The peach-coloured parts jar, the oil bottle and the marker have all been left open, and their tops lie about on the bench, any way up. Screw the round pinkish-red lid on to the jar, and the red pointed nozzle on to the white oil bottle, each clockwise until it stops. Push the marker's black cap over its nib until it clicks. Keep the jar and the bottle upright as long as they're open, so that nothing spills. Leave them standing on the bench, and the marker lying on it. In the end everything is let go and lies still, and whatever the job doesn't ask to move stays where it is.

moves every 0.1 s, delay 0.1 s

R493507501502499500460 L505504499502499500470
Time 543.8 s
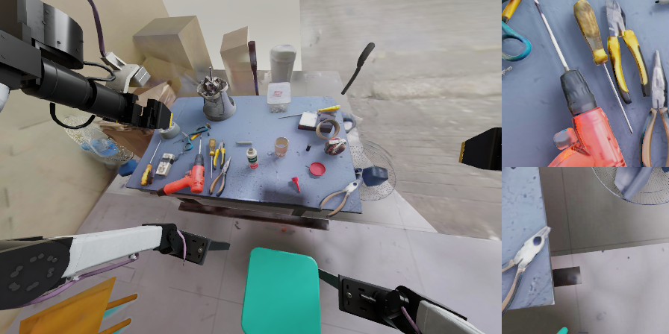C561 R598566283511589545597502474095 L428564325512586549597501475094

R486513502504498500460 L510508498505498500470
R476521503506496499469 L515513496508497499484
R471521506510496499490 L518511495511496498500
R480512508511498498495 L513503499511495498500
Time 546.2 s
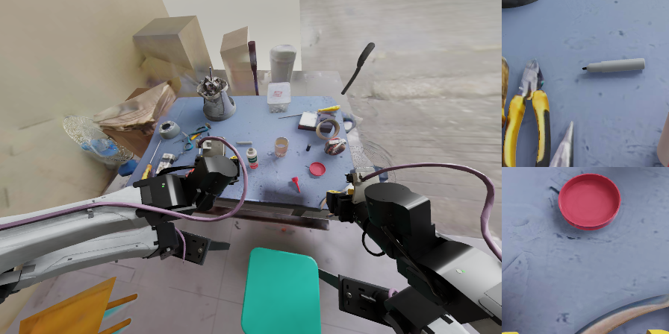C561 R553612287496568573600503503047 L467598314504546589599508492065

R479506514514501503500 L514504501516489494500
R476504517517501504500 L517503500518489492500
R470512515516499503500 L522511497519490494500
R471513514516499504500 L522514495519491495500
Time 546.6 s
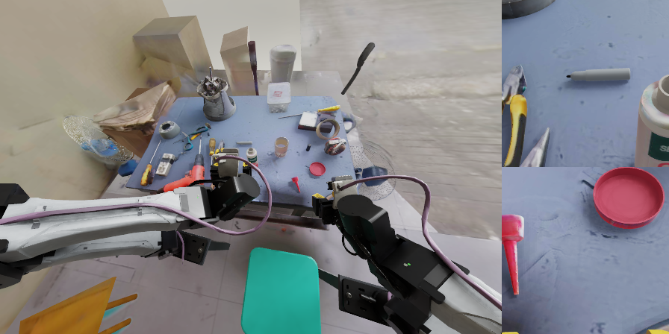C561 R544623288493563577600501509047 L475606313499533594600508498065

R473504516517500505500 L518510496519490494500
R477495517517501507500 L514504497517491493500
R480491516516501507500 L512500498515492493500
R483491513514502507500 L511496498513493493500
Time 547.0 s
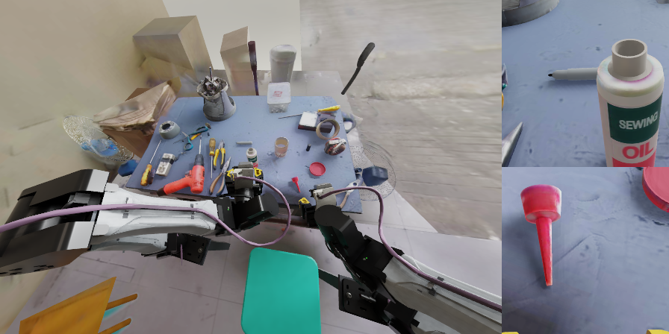C561 R537631289491559580599498513047 L482613311495522597600509503065

R486492510511502505500 L511495499512493493500
R489493508509501505500 L509495498510494495500
R493491507508502504500 L504495499508495497500
R494494506507502503500 L503496498507496498500
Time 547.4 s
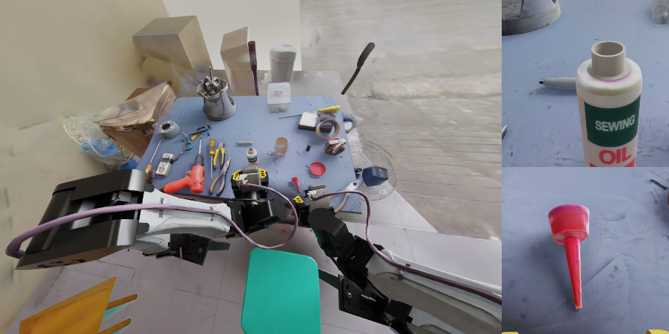C561 R533632291488552585599500514047 L486615310492513599600503508065

R494497504506501502500 L503497498507496499500
R494499503505501502500 L505500498507496499500
R494499503505501502500 L506500498507497499500
R495498503505501502500 L505498498506497499500
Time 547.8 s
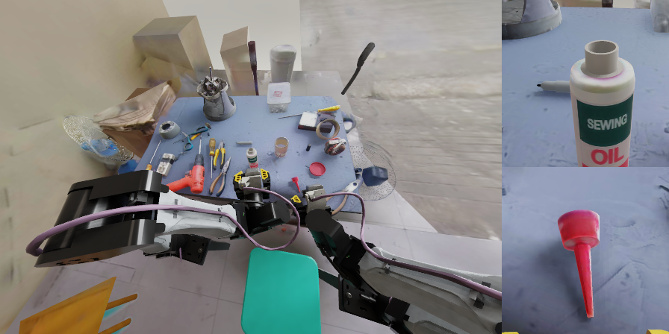C561 R531632292488549586599501514047 L487616310491510599600502509065

R496496503504501502500 L502496498505497500500
R498495502504501502500 L500496499504497501500
R499494502504501502500 L499496499503497502500
R499495501503501501500 L499497499503498502500
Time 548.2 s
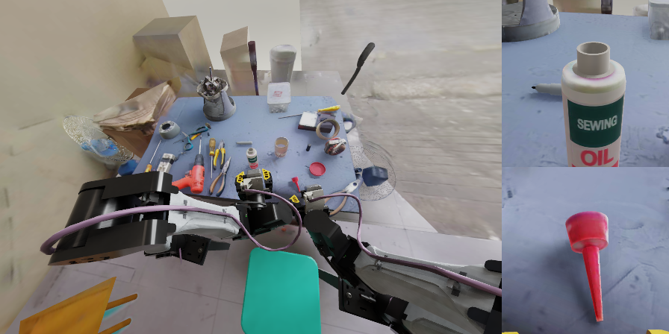C561 R530633292487547587599502514047 L488616310490507599599498510065

R500496501 L498498499502498503500
R500497501 L498499499502498503500
R500497501 L498499499501499503500
R500498501
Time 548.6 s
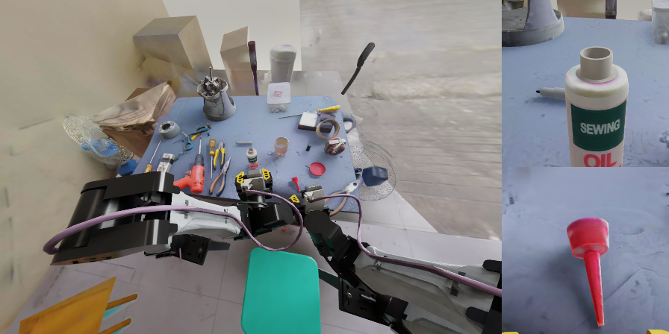C561 R530632293487546588599502514047 L488615310489505599599499512065

hold
hold
hold
hold
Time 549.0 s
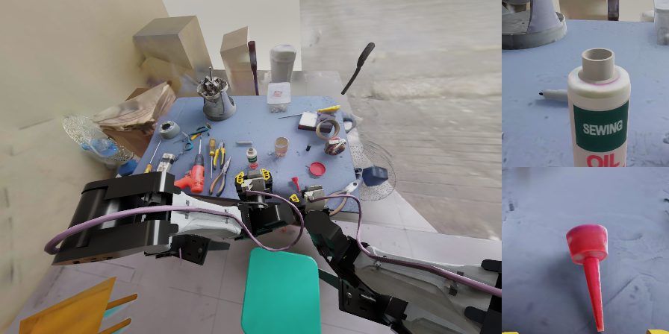C561 R530632293487545588599502513047 L488615309488505599599501512065

R500496508500498500500 L501503505
R499491516500496500500 L501505510
R496496526500493500500 L500510518
R493500535500491501500 L500513525
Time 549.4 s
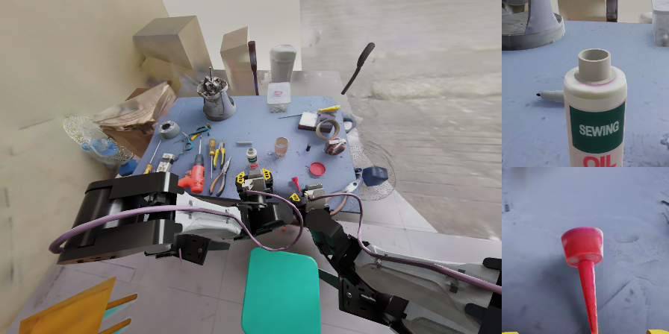C561 R531631295487545588599501514047 L488616310488504599599501512065

R490510532500489501500 L503513529
R489514526500489501500 L507510530500503496500
R488506517502490502500 L509503521500504495500
R487499515504492503500 L508500520501505495500
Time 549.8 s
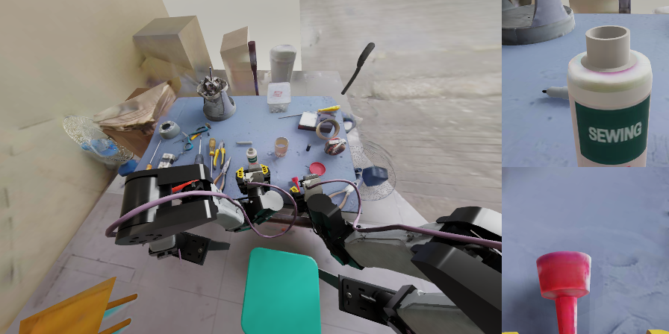C561 R531637303484549586598500518047 L486622318484504599599504516065

R488496515504493504500 L509497519501505495500
R490498515504495503500 L507499521501505497500
R493498513503496503500 L506499517500504498500
R493497511502497503500 L507497514500505497500
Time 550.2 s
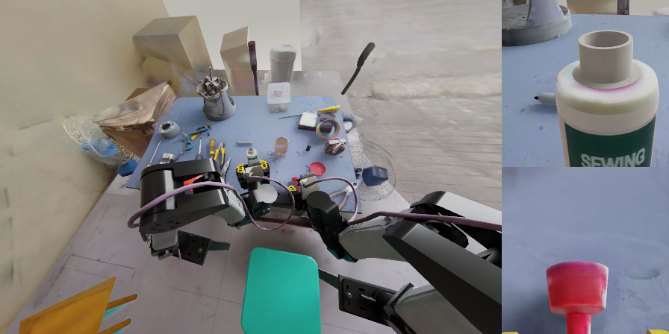C561 R529639305480548586597500522047 L486623324485504599599503515065

R494496511502497503500 L507497512500504497500
R494497511502497502500 L506498512500504498500
R495499511502497502500 L506499513501504498500
R496499510501498502500 L505500513501504498500
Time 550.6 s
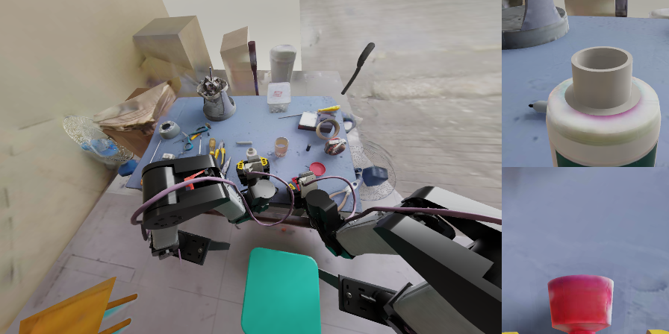C561 R529640307479547586597501523047 L486622327485504599599502515065

R496498511501498502500 L505500513500504498500
R496497509501498502500 L505498510500504498500
R496498507 L506497507500504498500
R497498505 L506498504501504498500
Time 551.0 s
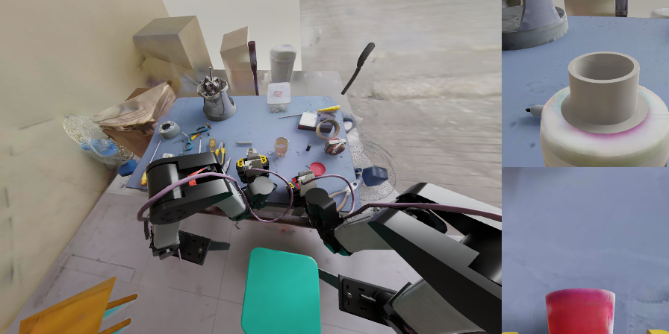C561 R528640308479546586597501523047 L486623329485505599599502514065

R497497505 L506497504501503498500
R497497505 L505498504501503498500
R497497505 L505498504500503498500
R497498505 L504499503500503499500
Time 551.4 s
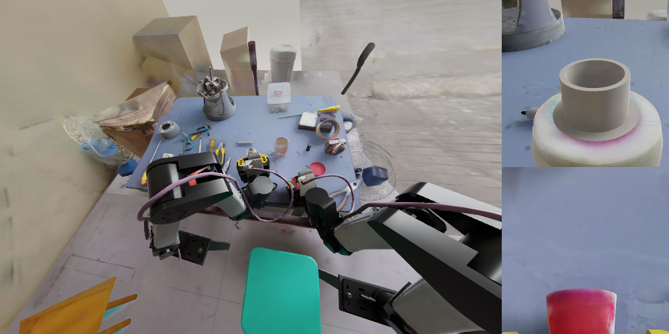C561 R528640308479546586597501524047 L486623329486504599599501514065

R498499503 L503500502
L502499501
hold
hold
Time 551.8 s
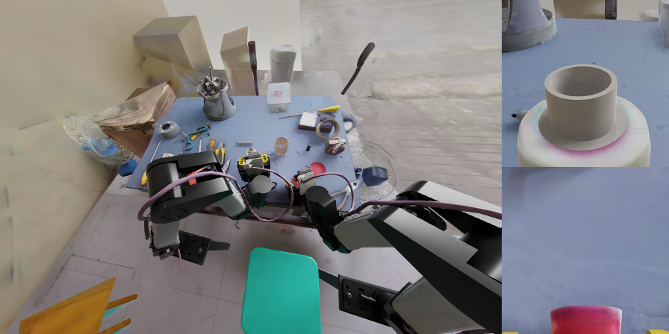C561 R527640310477546586597502525047 L487622330489504599599500511065

hold
R500500500500500500464 L499500500500499500462
R500499500501500500464 L499500500500499500462
R500499500501500500481 L499500500500500500481
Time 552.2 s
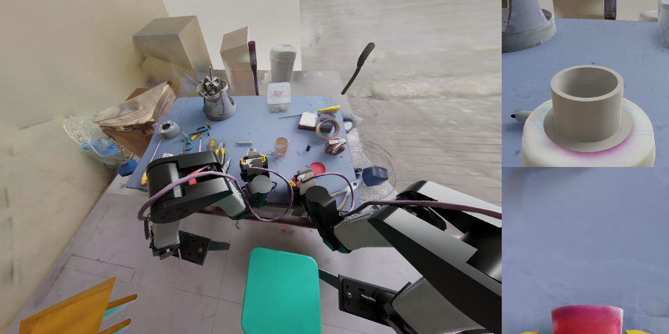C561 R527640310476546586597502525031 L488622330489504599599500511047

R500500500500500500488 L500500500500500500488
R501500500500500500488 L500501500500500500488
R501500500500500500488 L500500500500500500488
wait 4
R500493499
R500486499
R500481499498501501490
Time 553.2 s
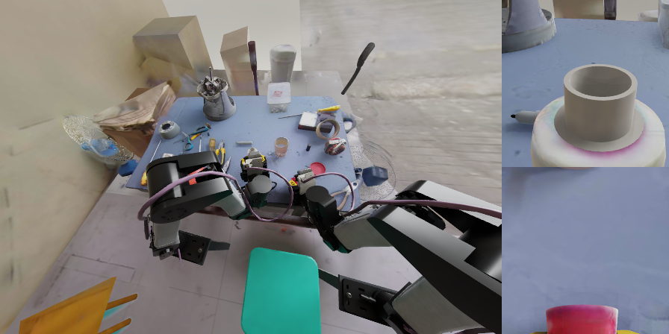C561 R527640310476545586597502526024 L488622330489504599599500511040

R499476498496502502490
R498478497491505503490
R497481496486506504490
R497484494480509506490
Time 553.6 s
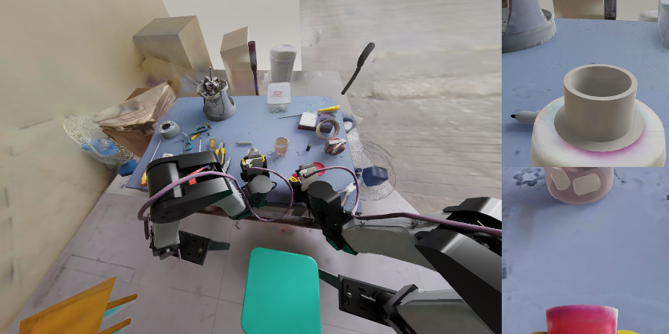C561 R527631311476546586597505524024 L488622330489504599599500511040

R498487490475510506490
R498492486472511507490
R498496482470511507490
R499500479469511507490
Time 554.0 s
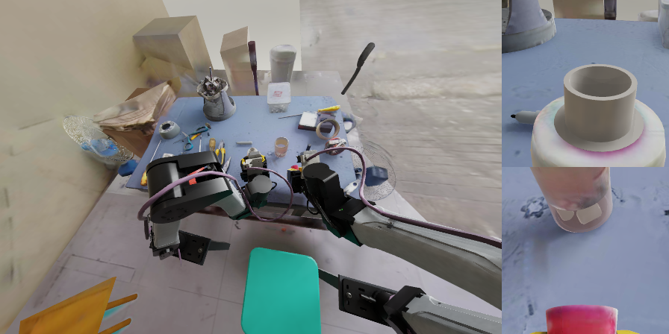C561 R525622313480557580598517513024 L488622330489504599599500511040

R499499478469512507490
R499496478470512507490
R499492478470512508490
R499492478470512508490
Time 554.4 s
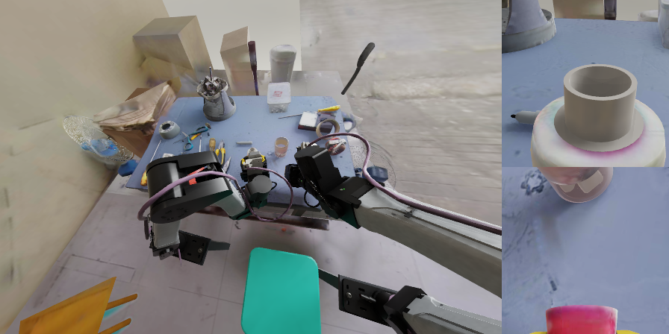C561 R523619311481573566596527498024 L488622330489504599599500511040

R500495478470512508490
R502499477469513507490
R503501476468513506490
R501499476468512506490 L500493500
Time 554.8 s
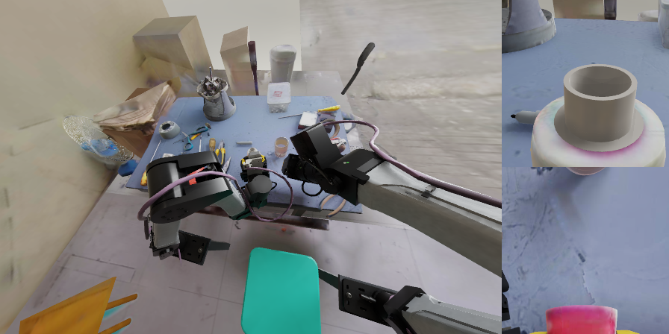C561 R521614310479583552593534484024 L488622330489504599599500511040

R501497477469512507490 L500484500
R501496476469512507490 L508479490500504500490
R501495475469512507490 L517474481500509499490
R500495475471511507490 L525479472501513498490
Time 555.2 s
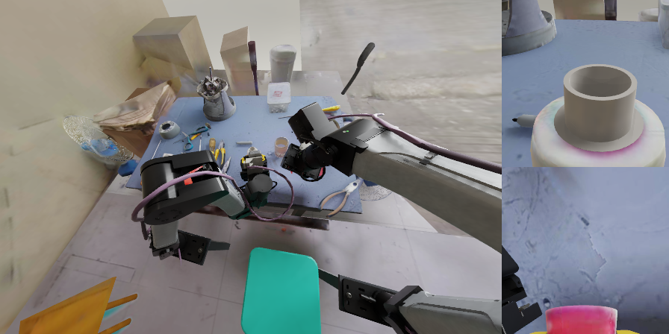C561 R519611308476592531586535463024 L488620330490505599599501510040

R500496475473511506490 L531487465500517499490
R501497475475509505490 L529494468500516500490
R500496477476509504490 L528494469500516500490
R499495479476509505490 L529492468501516498490
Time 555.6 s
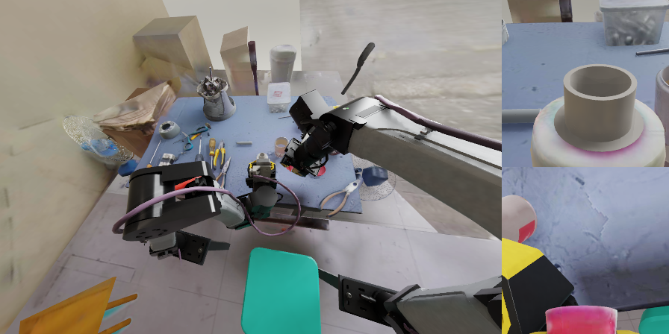C561 R518609306471594515579533448024 L498618320506505600600502494040

R499494480478508504490 L528491469501516498490
R499494479476509505490 L529491467501517497490
R499493478475509505490 L530492467501517497490
R500494479478508504490 L523492473501514497490
